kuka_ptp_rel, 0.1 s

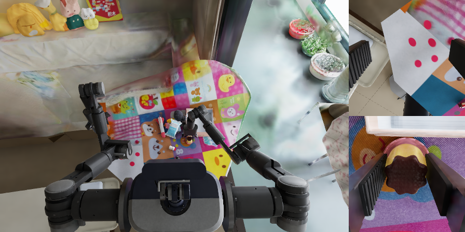R joints -53 98 57 -53 14 88 31, 495 -90 25, 0 0 -100, 0 -100 0, 38. L joints -130 -104 90 -102 24 145 -33, 457 430 312, -6 6 -100, 67 -73 -8, 74. Camera -98 -9 1417, 49 1 -87, -1 -100 -2

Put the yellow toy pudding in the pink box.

R: PTP_REL {A1 0.05, A2 -0.24, A3 -0.13, A4 -1.39, A5 0.20, A6 1.23, A7 0.27}
R: GRIP(0.0)
